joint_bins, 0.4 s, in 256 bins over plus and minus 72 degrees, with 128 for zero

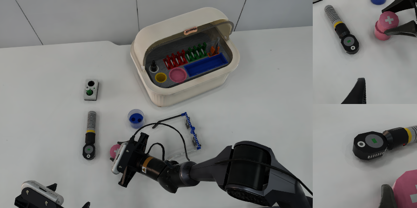R joints 65 127 -57 22 -35 -28, 255 137 66, 51 68 -53, 85 -49 19, 47. L joints -41 9 -17 7 57 -9, 111 245 210, 59 -38 -71, -54 -84 -1, 89. Camera 9 43 896, 43 -5 -90, -11 -99 0

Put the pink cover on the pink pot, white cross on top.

127 129 127 126 129 129 108 128 128 128 128 128 128 231
